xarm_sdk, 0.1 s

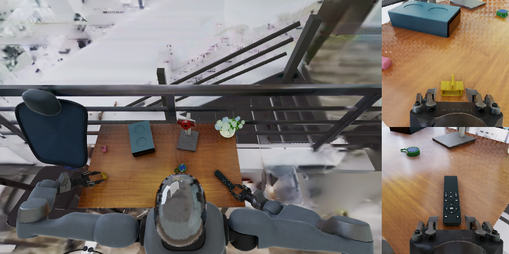R 277 -274 22, 58 51 -64, 66 -75 0, 51. L 359 546 25, 45 -63 -63, -81 -58 0, 57. Camera -94 -32 1268, 55 1 -84, -1 -100 -1
right.set_servo_cartesian([276.6, -274.4, 22.3, 179.6, -50.3, 41.8])
right.set_gripper_position(421)
left.set_servo_cartesian([359.4, 545.7, 24.8, -180.0, -50.6, -54.4])
left.set_gripper_position(473)

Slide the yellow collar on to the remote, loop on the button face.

right.set_servo_cartesian([280.6, -273.0, 18.4, 179.4, -50.2, 41.8])
right.set_gripper_position(415)
left.set_servo_cartesian([360.1, 540.7, 19.6, -180.3, -50.5, -54.4])
left.set_gripper_position(482)
